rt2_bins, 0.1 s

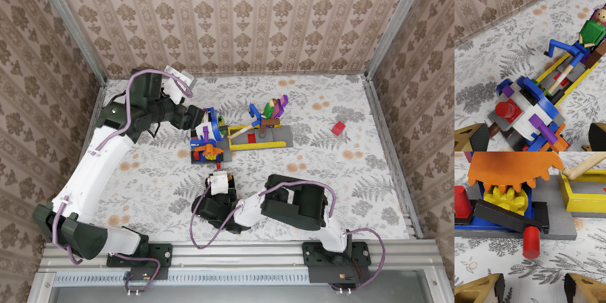R 250 54 36, 95 6 -31, 8 -100 4, 41. L 342 122 316, 59 -51 -62, -63 -77 3, 68. Camera -158 1 948, 49 3 -87, 0 -100 -3

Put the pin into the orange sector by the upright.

0 128 128 129 129 128 129 140 128 128 128 128 128 128 68
